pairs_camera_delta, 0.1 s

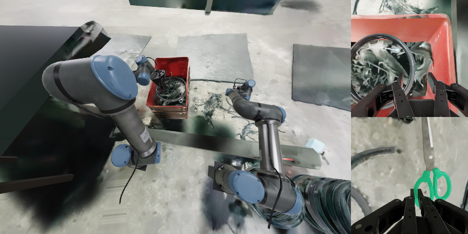R 728 -279 1221, 12 9 99, 9 -99 8, 10. L -93 -252 903, 43 37 82, -8 92 -38, 52. Camera 1125, -9 -39 -92

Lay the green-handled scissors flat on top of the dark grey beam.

R: position x=-7 y=+10 z=-54 rotation rx=+0.3 ry=+1.4 rz=+3.1 grip=-10 | L: position x=+0 y=+0 z=+0 grip=+1
